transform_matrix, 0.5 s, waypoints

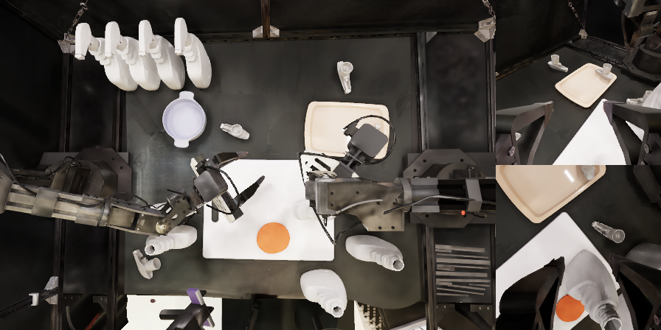R 21 -160 218, 16 -30 -94, -59 -79 15, 47. L 40 21 200, 52 -77 -37, -81 -58 7, 57. Camera 2 -16 856, 7 7 -100, 1 -100 -7
right matrix: 0.787 -0.594 0.164 0.021 -0.534 -0.790 -0.301 -0.160 0.309 0.150 -0.939 0.218; gripper: 0.047
left matrix: 0.268 -0.812 0.518 0.040 -0.263 -0.579 -0.772 0.021 0.927 0.071 -0.368 0.200; gripper: 0.057

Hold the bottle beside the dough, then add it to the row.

right matrix: 0.426 -0.881 0.206 0.080 -0.557 -0.435 -0.707 -0.191 0.713 0.186 -0.676 0.143; gripper: 0.048
left matrix: 0.102 -0.966 0.236 -0.050 -0.363 -0.257 -0.895 -0.033 0.926 0.005 -0.377 0.159; gripper: 0.058
